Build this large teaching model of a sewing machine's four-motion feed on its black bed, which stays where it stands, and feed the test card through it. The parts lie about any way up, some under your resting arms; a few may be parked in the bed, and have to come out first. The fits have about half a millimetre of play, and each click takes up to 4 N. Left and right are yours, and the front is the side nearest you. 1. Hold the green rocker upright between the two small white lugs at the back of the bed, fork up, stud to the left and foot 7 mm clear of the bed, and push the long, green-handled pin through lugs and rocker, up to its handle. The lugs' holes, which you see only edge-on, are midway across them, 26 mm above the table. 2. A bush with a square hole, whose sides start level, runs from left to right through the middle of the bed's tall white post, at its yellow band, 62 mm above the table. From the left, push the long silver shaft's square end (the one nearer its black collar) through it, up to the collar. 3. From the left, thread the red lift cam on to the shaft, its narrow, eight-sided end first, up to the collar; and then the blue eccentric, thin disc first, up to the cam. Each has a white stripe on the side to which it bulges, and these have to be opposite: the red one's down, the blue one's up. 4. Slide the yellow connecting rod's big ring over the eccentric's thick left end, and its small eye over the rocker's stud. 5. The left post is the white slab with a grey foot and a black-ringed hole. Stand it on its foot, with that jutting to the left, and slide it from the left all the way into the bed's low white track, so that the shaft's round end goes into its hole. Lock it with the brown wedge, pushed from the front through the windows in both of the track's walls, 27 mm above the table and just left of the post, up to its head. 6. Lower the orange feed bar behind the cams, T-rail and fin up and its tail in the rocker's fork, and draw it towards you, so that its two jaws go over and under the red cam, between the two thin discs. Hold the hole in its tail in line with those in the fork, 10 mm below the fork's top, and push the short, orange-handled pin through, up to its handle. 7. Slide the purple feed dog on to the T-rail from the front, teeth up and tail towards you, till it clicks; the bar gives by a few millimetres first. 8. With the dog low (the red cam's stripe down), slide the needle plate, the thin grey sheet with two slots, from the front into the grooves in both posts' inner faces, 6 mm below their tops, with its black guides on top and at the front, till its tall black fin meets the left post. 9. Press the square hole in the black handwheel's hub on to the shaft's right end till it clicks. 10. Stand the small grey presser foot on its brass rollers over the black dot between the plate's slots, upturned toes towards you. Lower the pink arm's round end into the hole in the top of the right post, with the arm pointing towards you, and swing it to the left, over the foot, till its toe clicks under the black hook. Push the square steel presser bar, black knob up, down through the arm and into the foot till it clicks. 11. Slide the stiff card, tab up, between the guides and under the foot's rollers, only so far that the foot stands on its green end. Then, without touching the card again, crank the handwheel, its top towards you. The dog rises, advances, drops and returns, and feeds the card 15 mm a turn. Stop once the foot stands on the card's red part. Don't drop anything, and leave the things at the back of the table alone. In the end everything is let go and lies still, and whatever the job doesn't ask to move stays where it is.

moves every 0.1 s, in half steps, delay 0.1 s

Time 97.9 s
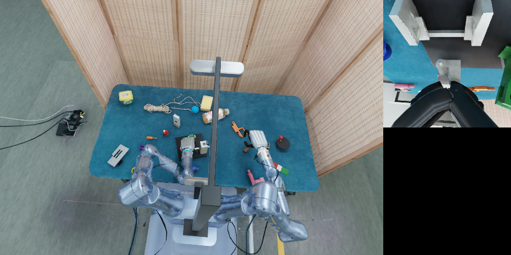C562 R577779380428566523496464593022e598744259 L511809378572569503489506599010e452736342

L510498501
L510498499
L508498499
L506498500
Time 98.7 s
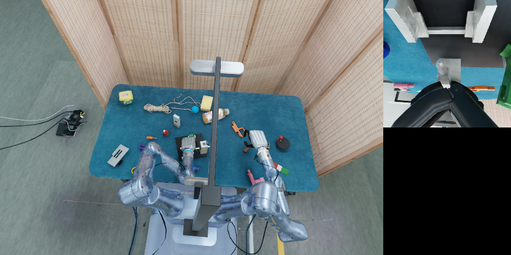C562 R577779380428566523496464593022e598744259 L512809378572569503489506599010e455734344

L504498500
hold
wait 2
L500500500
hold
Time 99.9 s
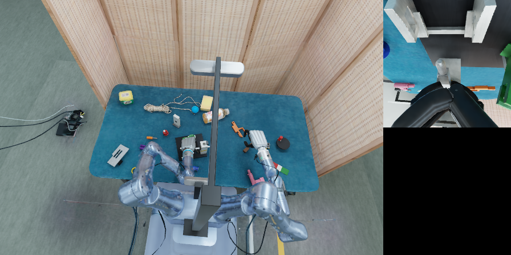C562 R577779380428566523496464593022e598744259 L512809378573568503490506599012e455733344

L494502502
L494502502
L494502502
L494496500
L492488501
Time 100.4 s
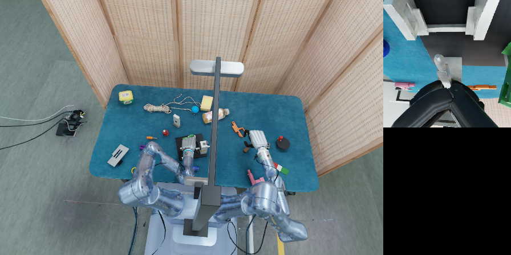C562 R577779380428566523496464593022e598744259 L512808378573568503490506599015e454733344

L492476501
L488468503
L488462503
L488460503e495470518
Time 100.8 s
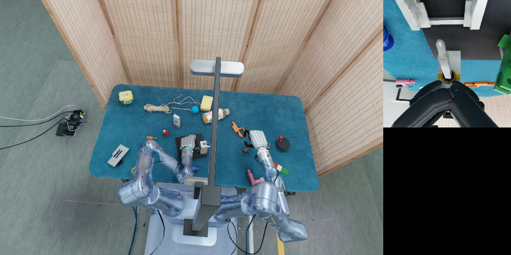C562 R577779380428566523496464593022e598744259 L511803378573569503490506599015e453731346

L490472503e501474516
L492482503
L494494498
hold
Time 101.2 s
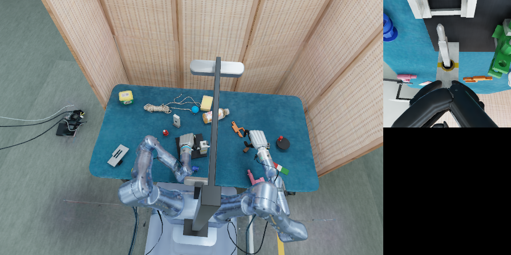C562 R577779380428566523496464593022e598744259 L509798379573568503490506599015e452726348

hold
hold
L485498509505508516527
L473496520508516529527
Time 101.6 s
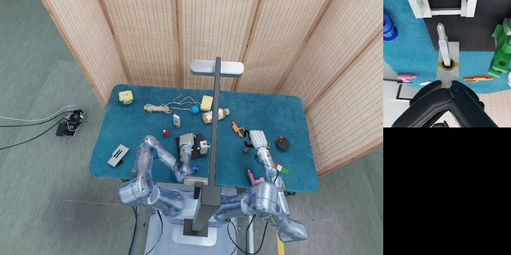C562 R577779380428566523496464593022e598744259 L508798379571570502491505599021e452725349

L462490533513522541513
L453490540516528549500
L449490542518530553500
L449492542518530553500
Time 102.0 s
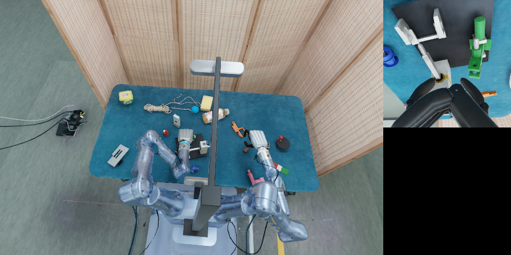C562 R577779380428566523496464593023e598744259 L500797385546589500509496599037e455718352

L451496540516530553500
L451498538518528555500
L451502536518528557500
L452506532516530557500
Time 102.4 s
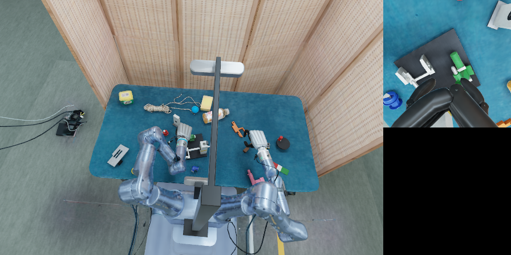C562 R577779380428566523496464593023e598744259 L489796393507600506533492594038e459713354

L454510530516528557500
L458512527516528557500
L460520523514528555500
L458526523516528555500e511542483
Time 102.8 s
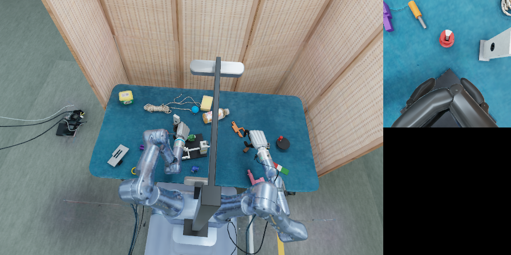C562 R577779380428566523496464593023e598744259 L478798399467592520553500585038e465715352

L461530521514524549500e500550480
L463536517511520541500
L469540516508514529500
L475544512504510520500
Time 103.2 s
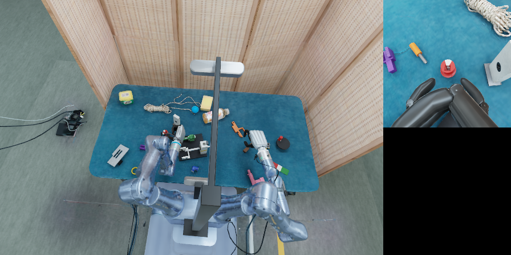C562 R577779380428566523496464593023e598744259 L469804404443574535563512577038e466723348

L485534509501506508500
L492526505e475524490
L500514502e480514496
L502506500
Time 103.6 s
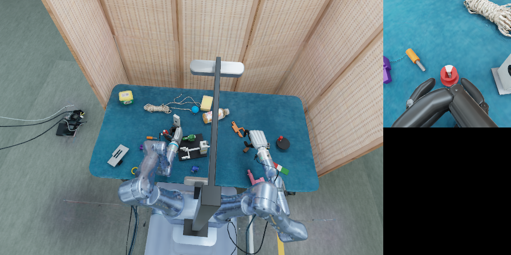C562 R577779380428566523496464593023e598744259 L465810406439570538564516575038e463729346

L504502500
L504502500
L504500500
L504500500
L504502500
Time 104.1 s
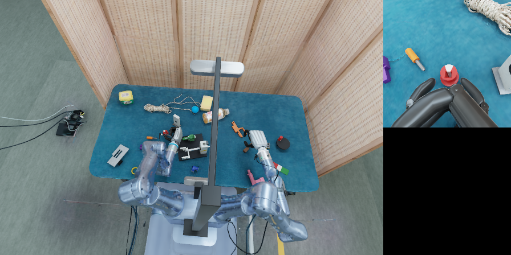C562 R577779380428566523496464593023e598744259 L466810406440570538565515575038e462730345

hold
hold
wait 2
L496504502
L492508505
